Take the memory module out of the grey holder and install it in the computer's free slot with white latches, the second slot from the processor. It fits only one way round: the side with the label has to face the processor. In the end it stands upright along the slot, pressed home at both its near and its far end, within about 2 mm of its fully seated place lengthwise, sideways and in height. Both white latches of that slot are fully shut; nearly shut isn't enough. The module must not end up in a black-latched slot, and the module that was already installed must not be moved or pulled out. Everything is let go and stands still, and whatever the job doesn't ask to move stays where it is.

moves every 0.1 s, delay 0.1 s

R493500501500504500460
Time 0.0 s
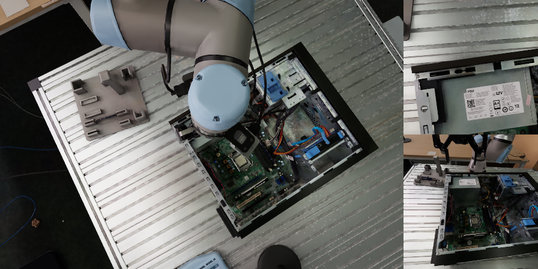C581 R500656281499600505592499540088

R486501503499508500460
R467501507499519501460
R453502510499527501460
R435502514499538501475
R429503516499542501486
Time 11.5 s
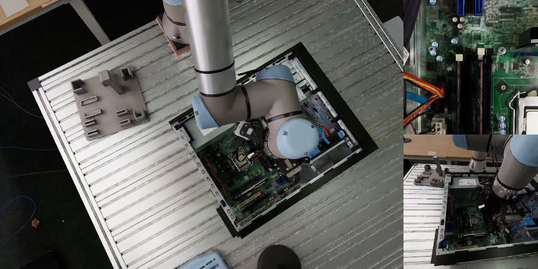C581 R541704274497600504415500447003

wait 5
R499501499
R499502499
R499503499
R500504499
R500505500
R500505500
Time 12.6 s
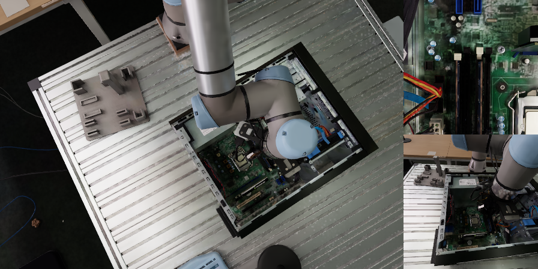C581 R540705274497600504415500447003

R501503499
R501502498
R501501498
hold
hold
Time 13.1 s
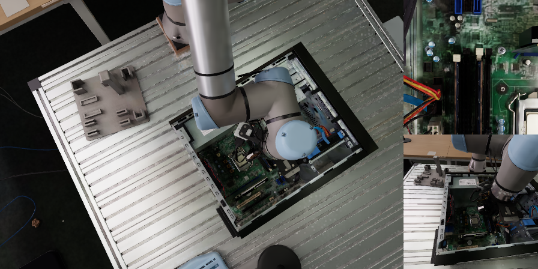C581 R540706274497600504415500447003

R501501499
R501502499
R501502499
R501502500
R501502500
R500502500499500499498
R500502500498500498498
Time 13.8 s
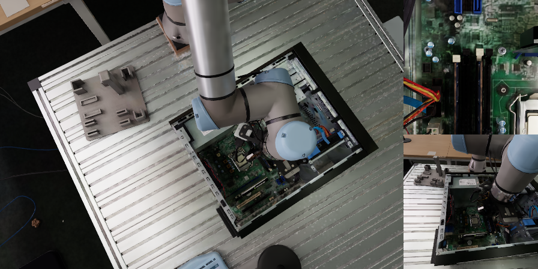C581 R540707274497600504415500447003

R500501501497500498498
R500501501497500498498
hold
hold
hold
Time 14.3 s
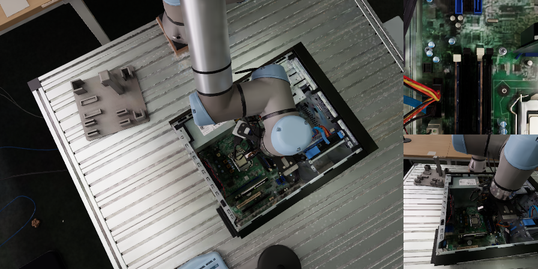C581 R540708274499600501415500447003

hold
hold
R500501500
hold
R500502500
R500502500
R500503500
R500502500
R500502500
hold
R500502500501500501498
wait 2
R500501500499500499498
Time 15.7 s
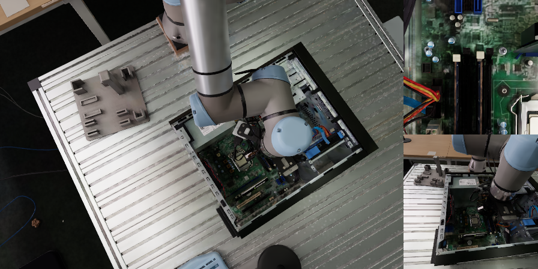C581 R540708274499600501415500447003

hold
R500501500498500499498
hold
hold
hold
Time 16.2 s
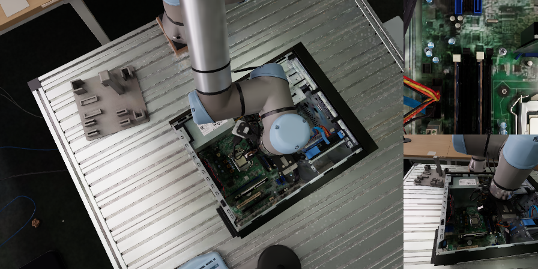C581 R540708274500600499415500447003

hold
R500501500501500500498
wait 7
R500502500
R500502500501500501498
hold
hold
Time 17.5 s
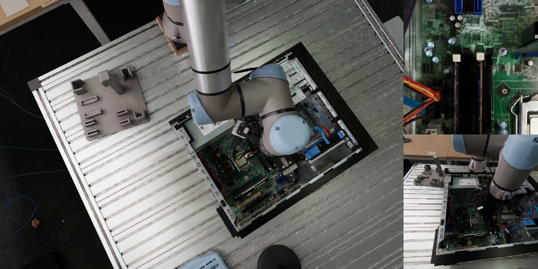C581 R540708274500600500415500447003

hold
hold
hold
hold
R500501500499500499498
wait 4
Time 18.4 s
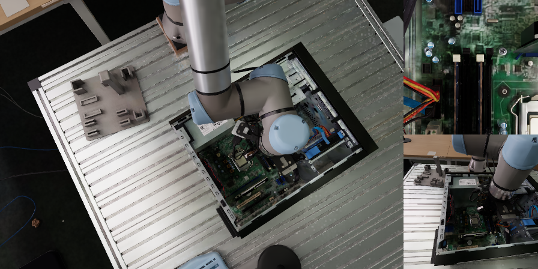C581 R540709274500600500415500447003

hold
R500501501501500501498
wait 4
R500500500
hold
R498500499500500500514
R497500498500500500508
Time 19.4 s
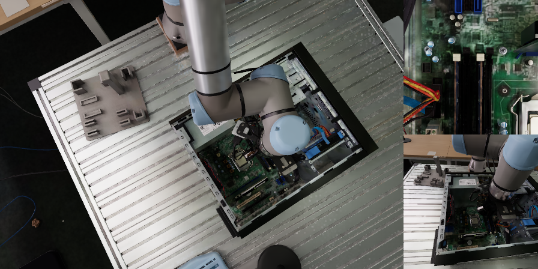C581 R540709274500600500415500447003

R497500498500500500507
R499499499
R500493500
R500488500
R500478499
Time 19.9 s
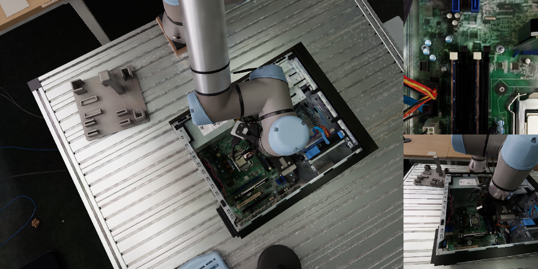C581 R539708274500600501415500447010

R500473498
R500458498
R500449499
R498439504
R496438509
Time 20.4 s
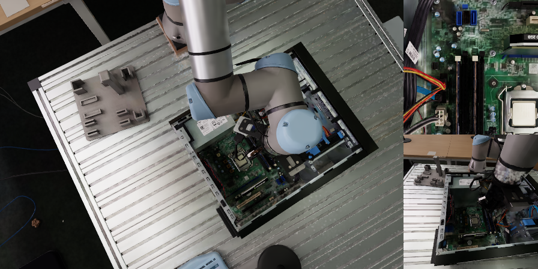C581 R539691274500600501415500447010

R492442515
R490447518
R490458518
R492464515
R494477510
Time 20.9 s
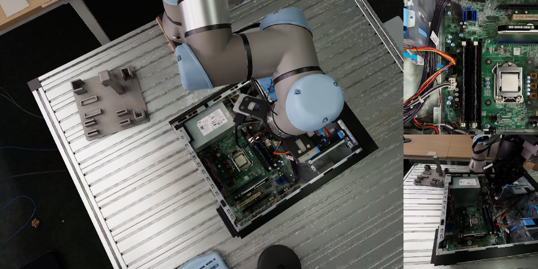C581 R536668281500600501415500447010

R496484506
R498493502
R499496500
R500498499
hold
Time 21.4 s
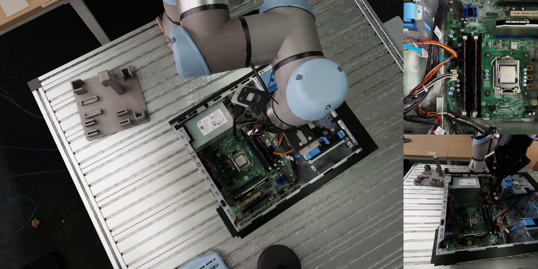C581 R535663284500600501415500447010

hold
hold
hold
hold
hold
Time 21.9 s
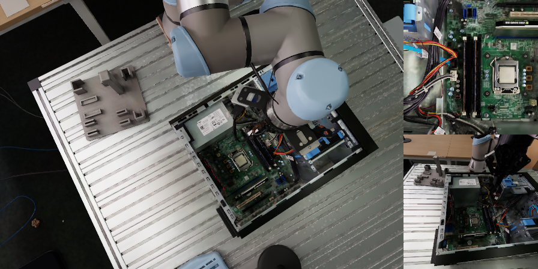C581 R535663283500600501415500447010

hold
hold
hold
hold
hold
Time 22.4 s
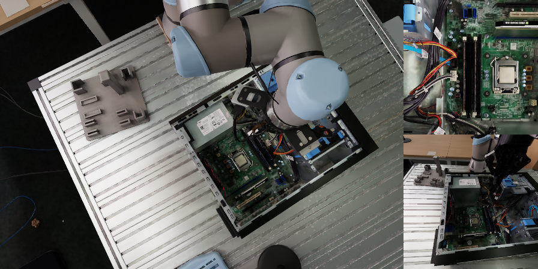C581 R535663283500600501415500447010

hold
hold
hold
hold
hold
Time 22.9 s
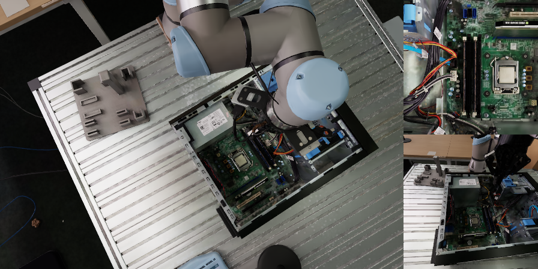C581 R535663283500600501415500447010

done
